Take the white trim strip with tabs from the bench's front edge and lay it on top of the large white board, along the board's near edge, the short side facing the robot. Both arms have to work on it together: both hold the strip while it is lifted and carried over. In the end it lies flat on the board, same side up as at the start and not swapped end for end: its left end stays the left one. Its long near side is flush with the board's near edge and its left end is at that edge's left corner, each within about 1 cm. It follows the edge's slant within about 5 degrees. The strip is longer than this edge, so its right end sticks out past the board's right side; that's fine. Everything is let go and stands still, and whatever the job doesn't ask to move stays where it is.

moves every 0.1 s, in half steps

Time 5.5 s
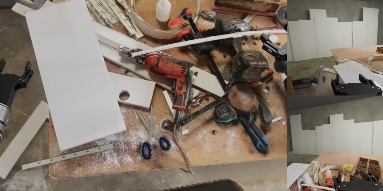C572 R576661342457526586590502544064e599678238 L410689334505528596600505493064e440680217

R488504499498496498500 L500500494498504502500
R478506497496494494500 L503502488494506506500
R451514491493486486500 L504504472485514511500
R427520485491478481500 L507508460479522517500
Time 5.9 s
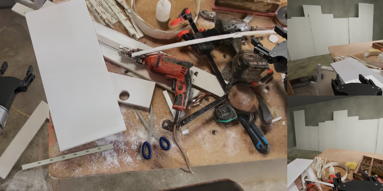C572 R568663340453532582586498550064e600677241 L412690331511535593598509485064e435678216

R401530475488470475500 L504510446474526522500e425466475
R390536467486468471500 L510510439472530522500e423458475
R385538458486466469500 L507512432470532524500
R389538455486468471500 L506510434470532524500
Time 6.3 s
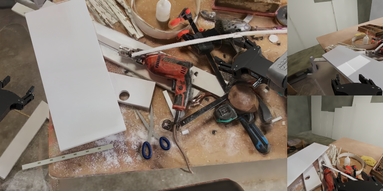C572 R548670334444548568574491567064e602674250 L414692320522552582592518464064e423671213

R391540451488468471500 L508512436472530524500
R391540447490468471500 L510510439474530522500
R394542443488470473495 L512514439474530522495
R396542439488470475495 L510514441475530520495
